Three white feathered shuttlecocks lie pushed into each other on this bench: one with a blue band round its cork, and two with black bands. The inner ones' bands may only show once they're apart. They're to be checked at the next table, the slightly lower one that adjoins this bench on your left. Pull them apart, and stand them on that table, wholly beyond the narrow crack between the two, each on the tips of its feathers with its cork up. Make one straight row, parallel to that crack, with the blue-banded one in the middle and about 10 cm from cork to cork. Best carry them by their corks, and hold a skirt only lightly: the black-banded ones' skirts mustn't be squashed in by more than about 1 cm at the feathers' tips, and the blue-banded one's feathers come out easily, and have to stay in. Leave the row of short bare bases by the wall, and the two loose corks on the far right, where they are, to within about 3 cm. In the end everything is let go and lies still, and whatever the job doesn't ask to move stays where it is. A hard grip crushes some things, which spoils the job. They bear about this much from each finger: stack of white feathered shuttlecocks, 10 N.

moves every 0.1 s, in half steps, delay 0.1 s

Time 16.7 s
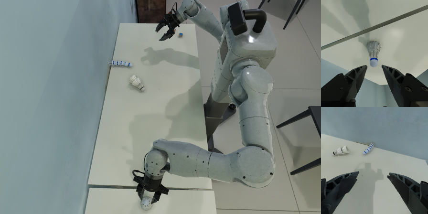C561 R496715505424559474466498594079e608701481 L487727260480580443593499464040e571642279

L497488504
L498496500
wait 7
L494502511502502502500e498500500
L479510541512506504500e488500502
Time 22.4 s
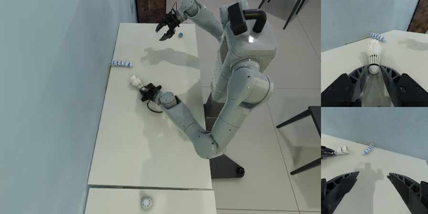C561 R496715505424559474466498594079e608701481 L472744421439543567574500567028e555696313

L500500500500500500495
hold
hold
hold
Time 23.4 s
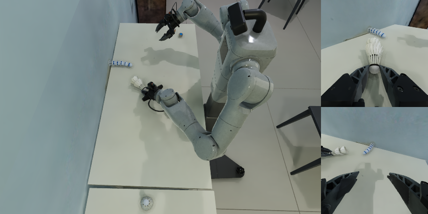C561 R496715505424559474466498594079e608701481 L475742418444553563574500567024e555694311

L511486480485500490500
L513480480486500488500
L506482485489500492500
L506482487491500494500
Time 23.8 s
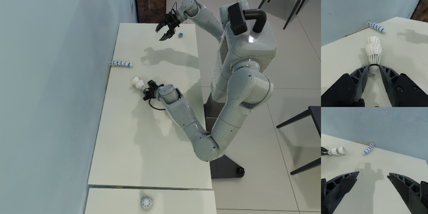C561 R496715505424559474466498594079e608701481 L478741415449563558574499567024e554693310

L511488482491500492500
L511486483491500492500
L509488483491500494500
L504488490494500497500e485484492
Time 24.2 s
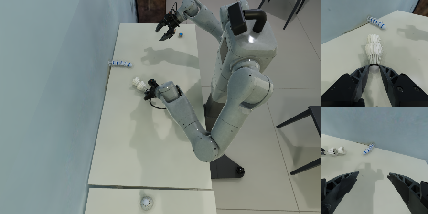C561 R496715505424559474466498594079e608701481 L481739412453571553575500567024e553692309

L504488490e484480487
L504490488496500499500
L508492489
L508492491498500500500
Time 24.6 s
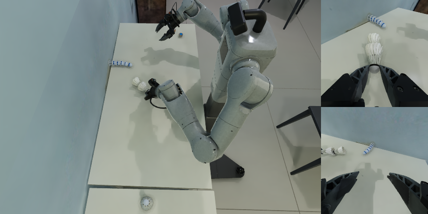C561 R496715505424559474466498594079e608701481 L483737410455573551574500567024e551689307

L506494489496500499500e486478486
L506494491e482476485
L501494492
L505486493
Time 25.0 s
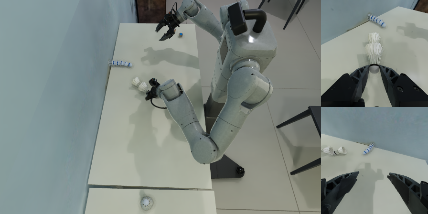C561 R496715505424559474466498594079e608701481 L484736408455574550574500567024e550687305

L509478491
L506474489e489474482
L503486492e488478488
L499494496
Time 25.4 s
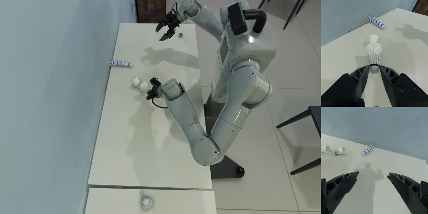C561 R496715505424559474466498594079e608701481 L485732407455574550574500567024e549684303

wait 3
L496498499e498498502
L486494498499502504500e492492499
L470486497498506512500e487482494
L455480491497510518500e482472489
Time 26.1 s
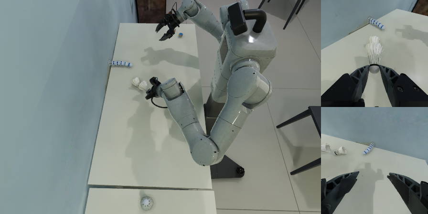C561 R496715505424559474466498594079e608701481 L484730407454573550575502566024e548681302

L445474487496514524500e478462486
L438468482491516529500e476452484
L435464477489522531500e475446482
L432460469484528534500e479438480
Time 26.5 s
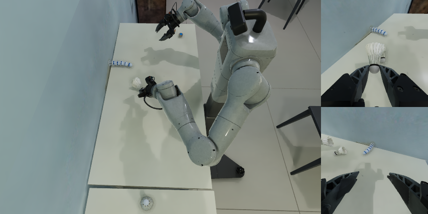C561 R496715505424559474466498594079e608701481 L473724405448566554581519556024e544673299

L430462454478530535500e483432477
L438466443473532532500e487430478
L441470426465534531500e496428477
L447476404457534528500e502428476
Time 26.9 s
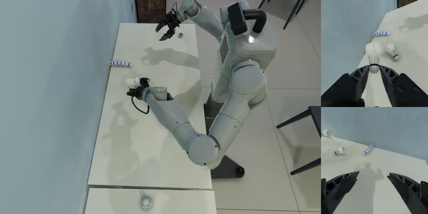C561 R496715505424559474466498594079e608701481 L462718398445562557584542534024e541662295

L450484381450532522500e510428475
L454488357445528517500e516432476
L460490334439522513500e524438478
L467488312436516508500e528444478
